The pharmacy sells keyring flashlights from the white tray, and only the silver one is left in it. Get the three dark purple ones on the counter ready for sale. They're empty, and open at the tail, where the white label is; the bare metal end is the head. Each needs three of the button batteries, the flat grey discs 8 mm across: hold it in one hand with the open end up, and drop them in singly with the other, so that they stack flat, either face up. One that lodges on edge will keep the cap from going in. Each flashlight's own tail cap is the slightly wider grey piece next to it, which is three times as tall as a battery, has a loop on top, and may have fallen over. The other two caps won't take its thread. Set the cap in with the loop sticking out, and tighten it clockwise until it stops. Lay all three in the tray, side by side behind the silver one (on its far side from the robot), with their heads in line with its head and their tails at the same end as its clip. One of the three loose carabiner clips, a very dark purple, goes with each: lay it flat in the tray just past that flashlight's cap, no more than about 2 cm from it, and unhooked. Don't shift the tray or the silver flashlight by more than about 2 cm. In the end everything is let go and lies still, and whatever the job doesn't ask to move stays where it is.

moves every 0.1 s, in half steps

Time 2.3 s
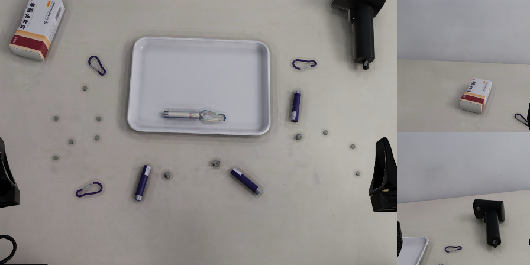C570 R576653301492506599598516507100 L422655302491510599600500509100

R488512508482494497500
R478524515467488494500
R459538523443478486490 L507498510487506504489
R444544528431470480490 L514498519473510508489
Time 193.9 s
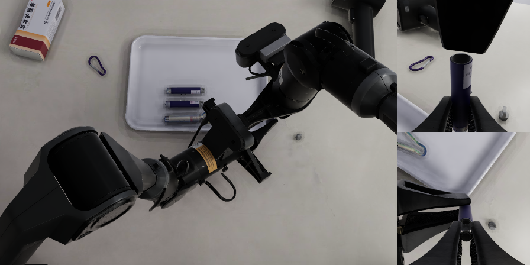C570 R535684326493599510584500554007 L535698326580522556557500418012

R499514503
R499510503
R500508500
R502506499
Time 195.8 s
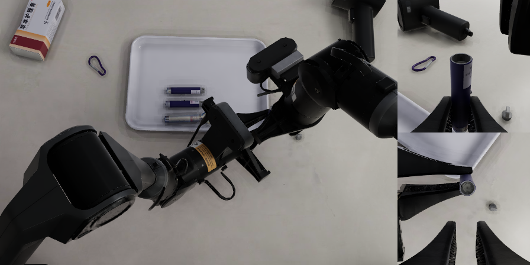C570 R540684317494599509581499558015 L534698328579522557558502418012

R590560428486414481500 L456500560519484509500
R573568466486388481500 L455500558518484509500
R555568493487378485500 L459504549515486508500
R522560531493374492510 L474508529510492505500
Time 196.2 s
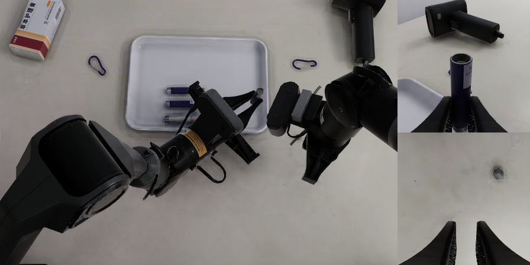C570 R551693311500600499544501590015 L529696335575520563563511423012

R502556554497372497510 L486508515505494503500
R488546562500382500512 L494510506
R479538565503394501507 L495510504
R477536547503432501500 L495510504
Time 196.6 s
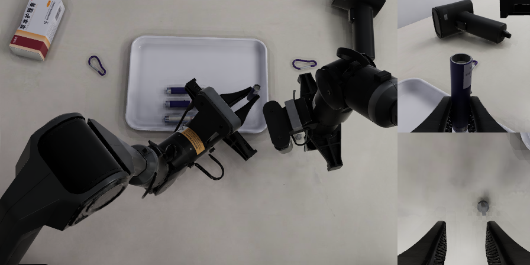C570 R551703319502600497474504597031 L527696337573519565564513424012

R479538526503464501500 L495510504
R485532513503488501500 L496506501
R492526507
R494516502
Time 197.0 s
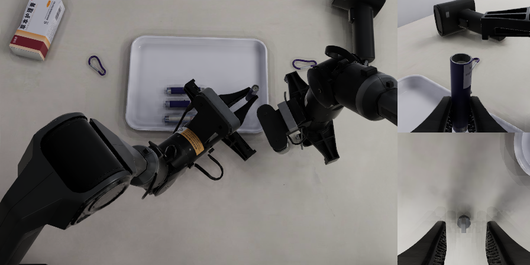C570 R549707322501600499466502594031 L527697337573520566564513425012

R497510497
R498506494
R498506494
R498506494
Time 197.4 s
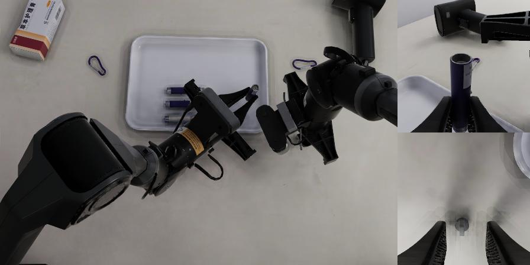C570 R549708322501600499465501594031 L527697337573519566565513425012

R498504494
R499502496
hold
hold
hold
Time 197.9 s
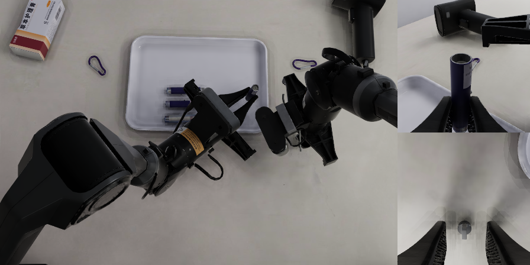C570 R549709322501600498465502594031 L527697337573519566565513425012

R500500500498500501485 L500502500500500500490
R500500500498500501485
R500500500500500500491
hold
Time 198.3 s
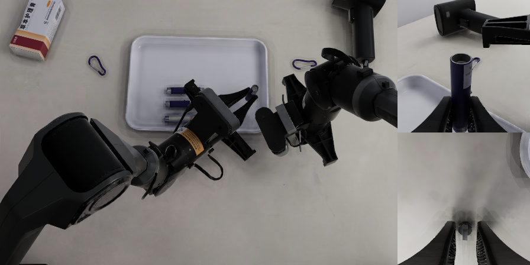C570 R549709322501600498465502594016 L527697337573519566565513425011

hold
hold
R500498500500500500484
R500498500500500500484
hold
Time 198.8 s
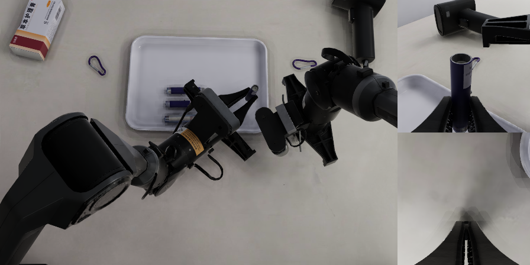C570 R549709322501600498465502594002 L527698337573519566565513425011

hold
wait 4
R503476495
R505452488500504500498
R524438449500522500498
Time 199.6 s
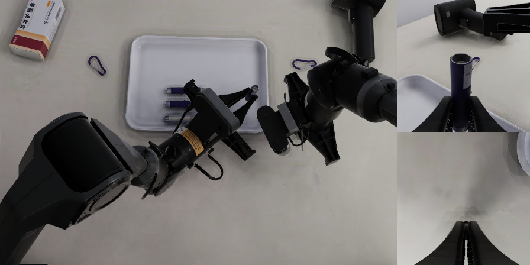C570 R549707322501600499465502594002 L527698337573519566565513425011

R541438410498540501498
R529438411501572502498
R508436431501594504498
R464428492505614509498
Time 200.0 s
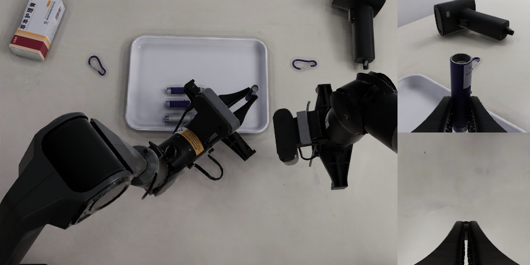C570 R552694310501600501502499600003 L527698337573519566565513425011

R435426539507624515498
R417426570508626518498
R413432582507624521498
R421454575500592515498
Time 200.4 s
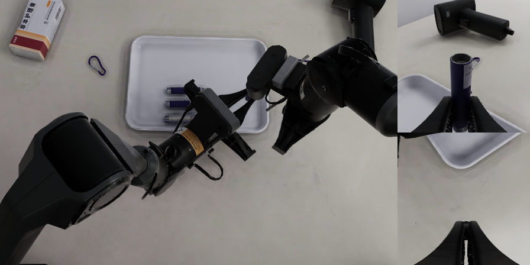C570 R540682322495599510564496577003 L527698337573519566565513425011

R429472568499560509498
R439488561497528503498
R445498557496514501498
R465502536498506501498
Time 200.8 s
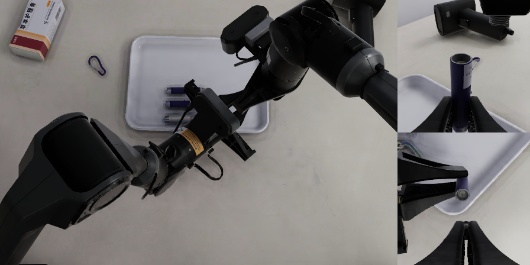C570 R530680332495599510577497564003 L527698337573519566565513425011

R482502516
R492500502
R494498500
R496498499
